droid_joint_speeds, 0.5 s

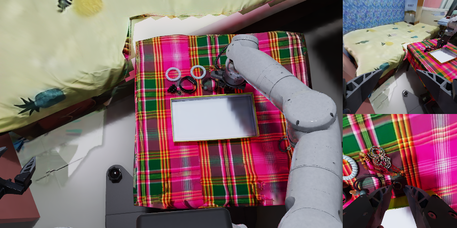R joints -24 -67 -17 -43 147 42 -41, 486 -220 19, -1 -1 -100, -26 -97 1, 30. L joints 133 -73 -149 -120 -13 28 -69, 256 403 261, 75 -33 -57, -38 -92 3, 79. Camera 86 14 1169, 27 -2 -96, -8 -100 0

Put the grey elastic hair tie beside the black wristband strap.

[0.18, 0.28, -0.13, -0.51, -0.22, -0.03, 0.14, 0.02, 0.00, 0.00, 0.00, 0.00, 0.00, 0.00, 0.00, 0.00]
